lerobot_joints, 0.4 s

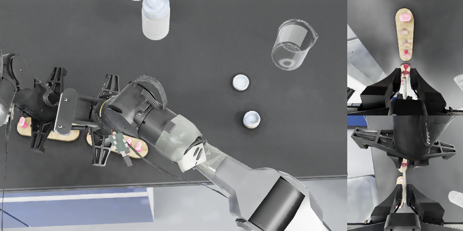R joints 49 133 -121 6 59 -34, 352 143 102, 22 37 -90, 97 -16 18, 7. L joints -5 114 -82 -17 67 -74, 369 204 71, -4 -27 -96, 97 -25 3, 17. Camera 11 13 1044, 35 -2 -94, -5 -100 0
{"right_j1.pos": 49.1, "right_j2.pos": 132.8, "right_j3.pos": -121.0, "right_j4.pos": 6.0, "right_j5.pos": 58.6, "right_j6.pos": -34.0, "right_grip.pos": 7, "left_j1.pos": -5.2, "left_j2.pos": 113.5, "left_j3.pos": -82.1, "left_j4.pos": -17.4, "left_j5.pos": 66.7, "left_j6.pos": -73.5, "left_grip.pos": 18}

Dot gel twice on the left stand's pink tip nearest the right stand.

{"right_j1.pos": 48.7, "right_j2.pos": 131.4, "right_j3.pos": -123.8, "right_j4.pos": 5.4, "right_j5.pos": 63.3, "right_j6.pos": -33.5, "right_grip.pos": 0, "left_j1.pos": -5.4, "left_j2.pos": 116.0, "left_j3.pos": -81.0, "left_j4.pos": -17.8, "left_j5.pos": 64.3, "left_j6.pos": -72.8, "left_grip.pos": 3}
